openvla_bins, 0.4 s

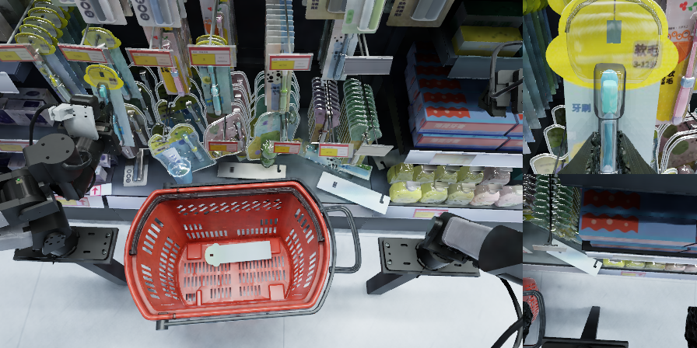R 421 -122 611, 0 -4 100, 100 1 0, 94. L -312 -132 728, 11 -84 53, 99 13 -1, 13. Camera 1222, 2 -44 -90

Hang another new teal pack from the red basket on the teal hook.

128 128 128 128 128 128 255 127 123 123 129 129 125 0
